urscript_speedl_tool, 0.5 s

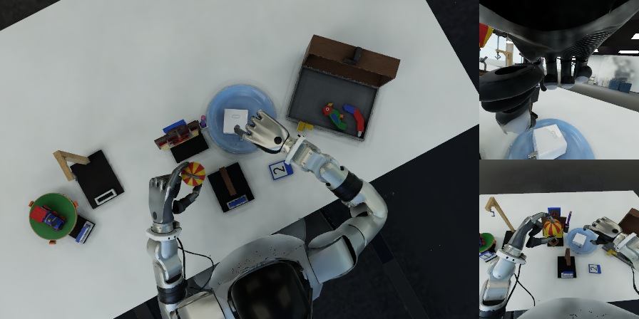R 24 1201 141, -42 90 15, 74 43 -52, 46, tips -9 -62 138, -9 -122 136, 5 -76 88, 19 -80 86, 30 -85 75. L -99 1103 38, 76 24 61, -41 -56 72, 48, tips -6 67 137, -7 129 135, 7 79 84, 22 81 85, 36 82 77. Camera 1339, 0 100 7, 100 0 0

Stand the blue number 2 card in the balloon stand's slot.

speedl(in_tool([-0.002, 0.014, 0.033, 0.07, 0.22, -0.01]), a=5) # right
rq_move(103) # right
set_thumb([0.000, 0.000, 0.000]) # right
set_index([0.000, 0.000, 0.000]) # right
set_middle([0.000, 0.000, 0.000]) # right
set_ring([0.000, 0.000, 0.000]) # right
set_little([0.000, 0.000, 0.000]) # right
speedl(in_tool([0.083, -0.031, -0.097, -0.32, 0.22, -0.16]), a=5) # left
rq_move(255) # left
set_thumb([0.000, 0.000, 0.000]) # left
set_index([0.000, 0.000, 0.000]) # left
set_middle([0.000, 0.000, 0.000]) # left
set_ring([0.000, 0.000, 0.000]) # left
set_little([0.000, 0.000, 0.000]) # left
